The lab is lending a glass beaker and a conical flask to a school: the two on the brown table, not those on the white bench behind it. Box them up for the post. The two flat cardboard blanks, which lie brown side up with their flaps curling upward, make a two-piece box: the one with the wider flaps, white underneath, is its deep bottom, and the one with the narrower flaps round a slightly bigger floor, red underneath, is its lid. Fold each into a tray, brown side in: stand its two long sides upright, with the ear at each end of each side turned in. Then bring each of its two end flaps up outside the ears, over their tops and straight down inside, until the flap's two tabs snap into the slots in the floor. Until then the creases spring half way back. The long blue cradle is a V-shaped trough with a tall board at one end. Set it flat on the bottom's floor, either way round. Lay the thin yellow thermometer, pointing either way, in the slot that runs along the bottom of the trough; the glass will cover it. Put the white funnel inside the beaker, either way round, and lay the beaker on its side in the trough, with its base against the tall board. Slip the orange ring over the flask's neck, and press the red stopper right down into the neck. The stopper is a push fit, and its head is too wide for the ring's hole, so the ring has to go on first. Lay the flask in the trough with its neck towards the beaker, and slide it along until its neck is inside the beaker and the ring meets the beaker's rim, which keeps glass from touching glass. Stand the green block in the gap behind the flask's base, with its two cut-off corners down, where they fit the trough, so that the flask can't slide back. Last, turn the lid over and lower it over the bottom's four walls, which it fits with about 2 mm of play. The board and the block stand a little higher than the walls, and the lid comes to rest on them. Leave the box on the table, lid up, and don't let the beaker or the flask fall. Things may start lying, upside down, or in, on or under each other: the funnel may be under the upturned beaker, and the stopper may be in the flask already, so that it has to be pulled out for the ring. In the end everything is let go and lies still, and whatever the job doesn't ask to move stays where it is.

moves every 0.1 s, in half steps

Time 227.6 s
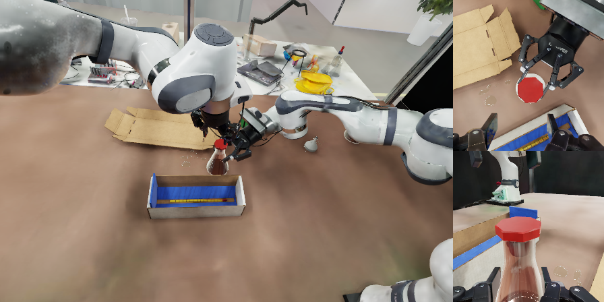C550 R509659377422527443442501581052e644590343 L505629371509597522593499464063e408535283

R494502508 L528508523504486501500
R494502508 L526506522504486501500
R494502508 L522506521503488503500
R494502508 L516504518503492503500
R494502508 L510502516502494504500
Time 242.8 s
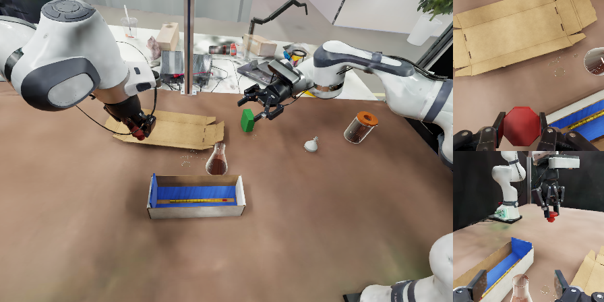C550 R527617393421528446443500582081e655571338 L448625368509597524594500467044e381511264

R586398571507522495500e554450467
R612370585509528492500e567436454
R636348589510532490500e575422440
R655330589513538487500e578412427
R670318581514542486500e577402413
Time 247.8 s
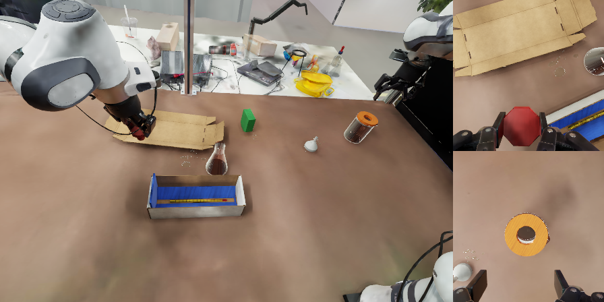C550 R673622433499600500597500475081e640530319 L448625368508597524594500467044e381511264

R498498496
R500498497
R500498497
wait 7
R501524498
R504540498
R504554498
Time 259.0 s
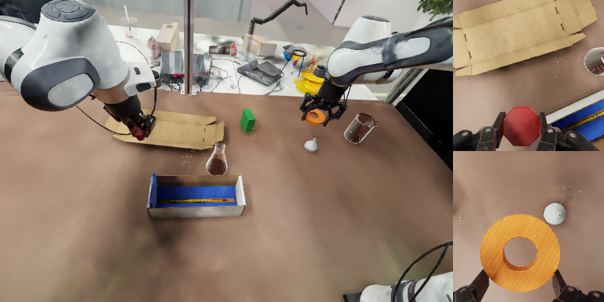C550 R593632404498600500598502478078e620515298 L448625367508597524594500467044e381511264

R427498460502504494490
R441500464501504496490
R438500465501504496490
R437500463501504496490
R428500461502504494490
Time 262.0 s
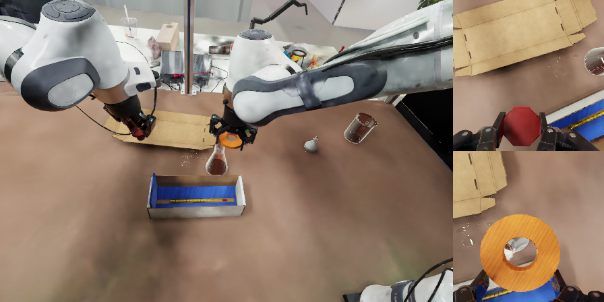C550 R516638371499600500598501478077e599521299 L448625367508597524594500467044e381511264

R462524499501504496490
R467520502501504496490
R472518503501504496490
R475518502501504496490
R475518502501504496490
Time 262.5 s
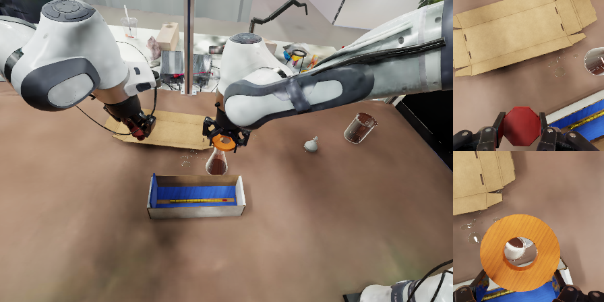C550 R511640370498600500598502478077e596523301 L448625367508597524594500467044e381511264

R476518501502504494490
R480516502502504494490
R485514503502504494490
R489512504501504496490
R492510506501504496490
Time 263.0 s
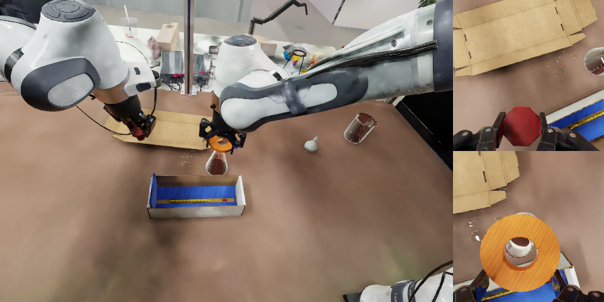C550 R509641370498600500598501478077e595524301 L448625367508597524594500467044e381511264

R495510506501504496490
R495510506501504496490
R496510505
R497508503
R500504503
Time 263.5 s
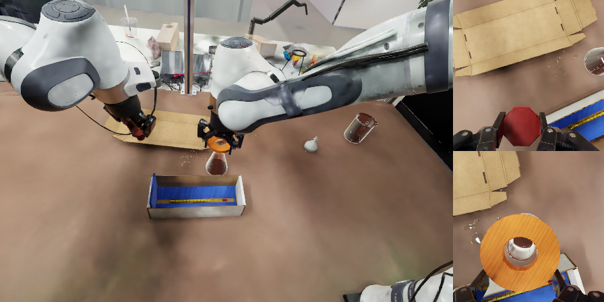C550 R508642370499600500597501476077e594525302 L448625367508597524594500467044e381511264

R503500503
R506496502
R504496501
R504496498
R503498497
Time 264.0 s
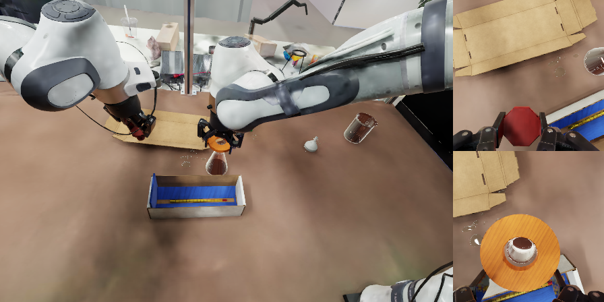C550 R508642371500600500597500476077e593526303 L448625367508597524594500467044e381511264

R503498497
R503498497
R503498497
R504498498
R504498498
R504498498
R503498497
R503498497
R503498497
R503498497
R503498497
R503500497
R503500497
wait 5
R497502500508500499490
R497504500518500497490
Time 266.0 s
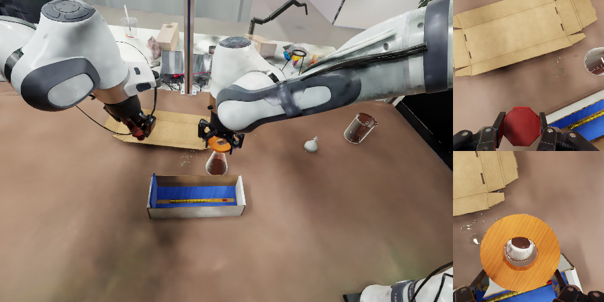C550 R508642370501600502597499477077e594525302 L448625367508597524594500467044e381511264

R496504499525500495490
R494506498529502496490
R493506496531502497490
R496504499531504497490
R497504500531504497490
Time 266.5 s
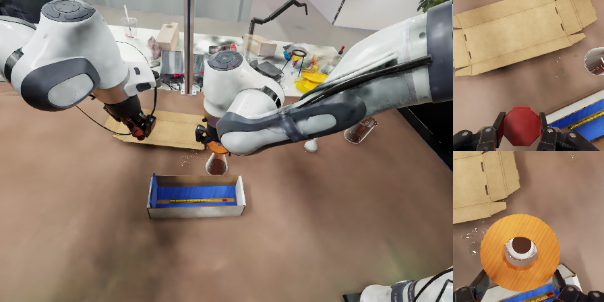C550 R508643370506598518597498477077e592523297 L448625367508597524594500467044e381511264

R496504499531502497490
R494504501521502499490
R494502501514502501490
R495502503507502504490
R495500506505502504490
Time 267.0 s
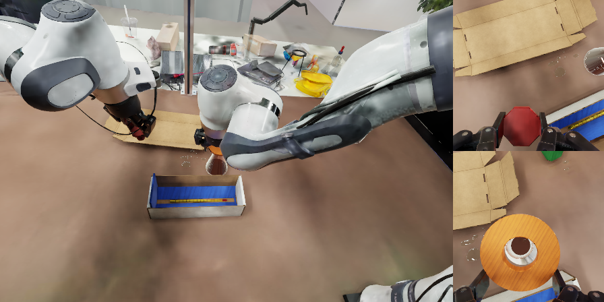C550 R508643369509596528597498477077e591522295 L448625367508597524594500467044e381511264

R495506506
R492512504
R493516502
R492520501
R492524501
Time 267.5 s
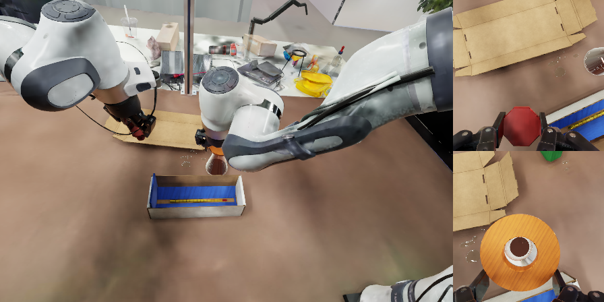C550 R509644369508595529597499476077e591522295 L448625367508597524594500467044e381511264

R490526502
R489524504
R487520503
R486516504
R486514504
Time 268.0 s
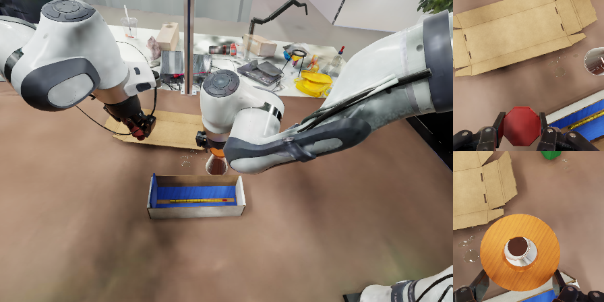C550 R509645369508595529597499476077e591523295 L448625367508597524594500467044e381511264

R486514504
R486514504
R488514505
R491510505
R492506506
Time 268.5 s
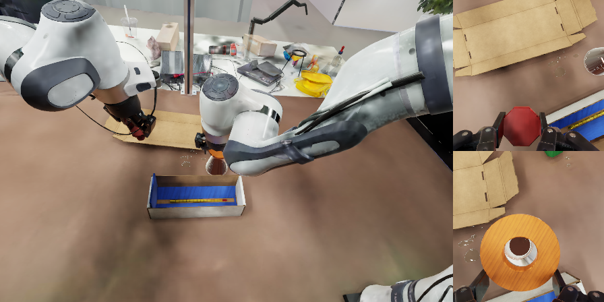C550 R508648369507595529597500476077e590523295 L448625367508597524594500467044e381511264

R493500505
R493496505
R495496503
R497498503
hold
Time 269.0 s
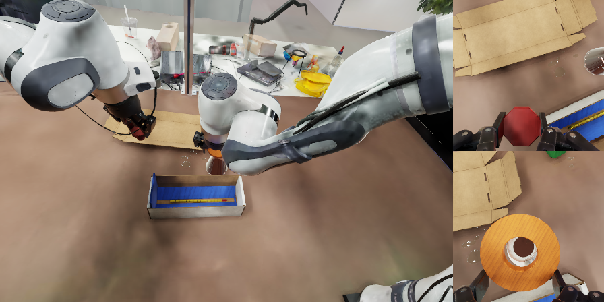C550 R507647370507595530597500476077e590524296 L448625367508597524594500467044e381511264

hold
hold
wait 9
R503498503
R505498507
R507496511
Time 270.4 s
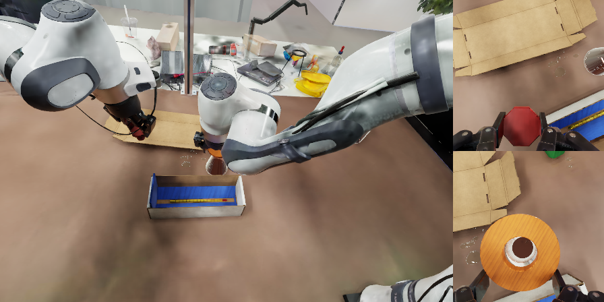C550 R508647370508595530597500476077e590524296 L448625367508597524594500467044e381511264

R507496514
R505498512
R504498508
R502500504494498501490
R502500501490496502490
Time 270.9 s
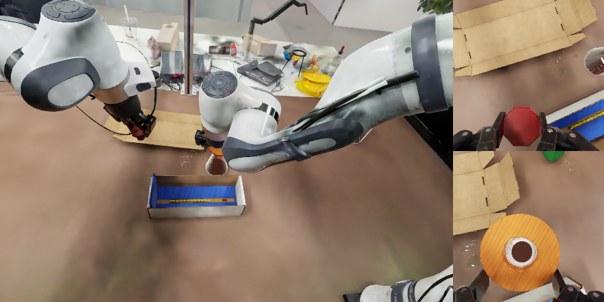C550 R508647372508595530597500475077e590524296 L448625367508597524594500467044e381511264

R502502501485496503490
R500502500482498506490
R497504497481500505490
R495504493481500505490
R494506492479500506490
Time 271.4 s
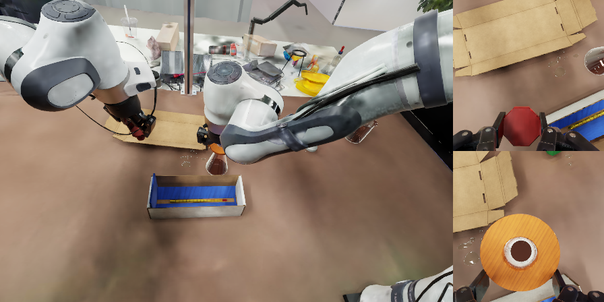C550 R509647372507597522597499476077e591524298 L448625367508597524594500467044e381511264

R492506491481498507490
R492506494481498507490
R494506495481500507490
R492508494479500506490
R492510494479500506490
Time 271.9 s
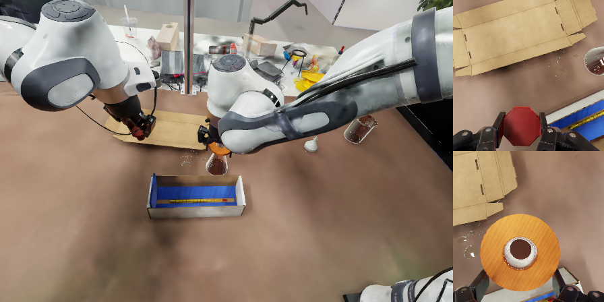C550 R509647372504599513597499476077e592525300 L448625367508597524594500467044e381511264

R492514491476500506490
R490518490475500508490
R491516492481500507490
R491512495486500507490
R493506496491500505490
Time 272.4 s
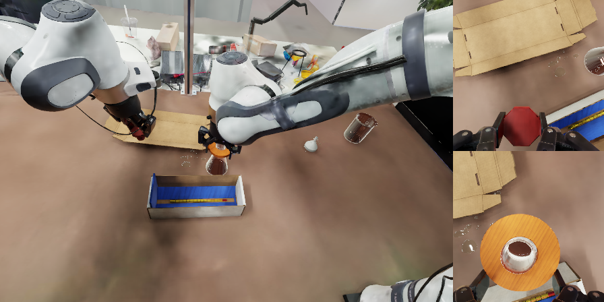C550 R509650371502600504597499476077e592527304 L448625367508597524594500467044e381511264

R492502494493500505490
R492500494495500503490
R495498493495500503490
R495500496
hold
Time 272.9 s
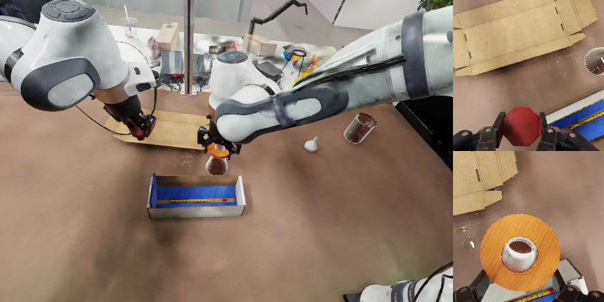C550 R508650370501600501597500476077e592528304 L448625367508597524594500467044e381511264

hold
hold
R498510499
R498516499
R497524500
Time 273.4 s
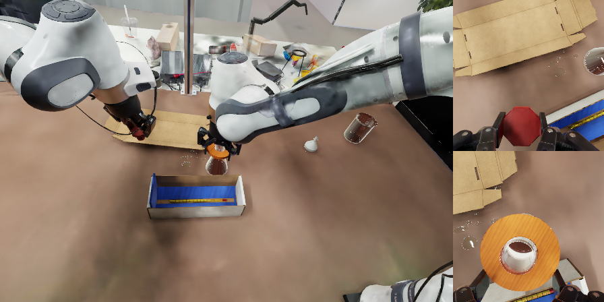C550 R508651370501600500597499476077e592528305 L448625367508597524594500467044e381511264

R497528503
R496522505
R495514506
R495506506
R495502506
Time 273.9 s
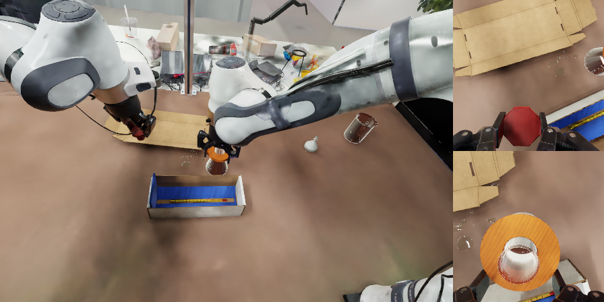C550 R508654370501600499597499476077e591530306 L448625367508597524594500467044e381511264

R495502506
R496502505
R498502506
hold
hold
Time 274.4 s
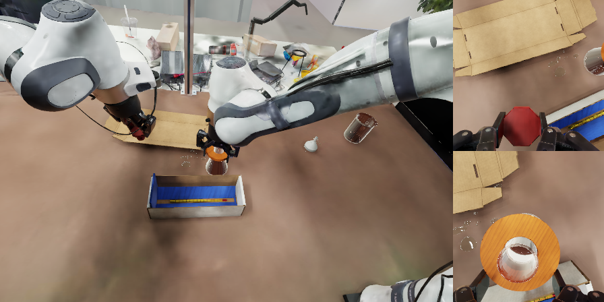C550 R507654370500600500597500476077e591530306 L448625367508597524594500467044e381511264

R504502501
R506502499
R506502499
R506500499
R503498500501500498514
